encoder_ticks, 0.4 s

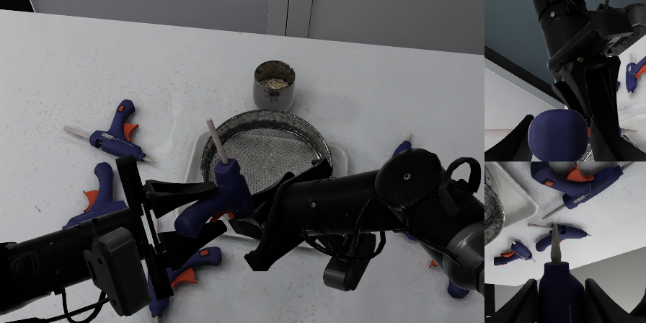R joints 26 96 -63 61 48 105, 298 -2 176, 15 74 -66, -92 35 18, 30. L joints -26 85 -24 37 -61 27, 271 37 224, 52 -85 -3, -49 -27 -83, 41. Camera 4 -47 718, 56 10 -82, 17 -98 0
2342,3141,1332,2738,2589,3243,30,1757,3018,1776,2473,1358,2361,41

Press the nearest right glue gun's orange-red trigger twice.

2342,3143,1330,2738,2589,3248,0,1756,3018,1776,2475,1358,2361,72
